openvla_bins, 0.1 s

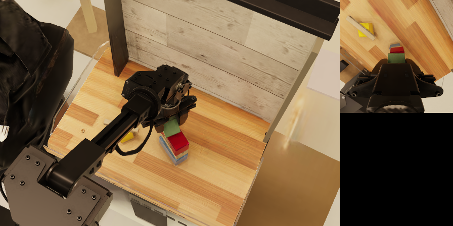R -2 14 835, 0 39 92, 92 -37 16, 28. Camera 886, 0 -38 -92

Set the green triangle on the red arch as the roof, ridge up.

129 130 128 128 126 124 88
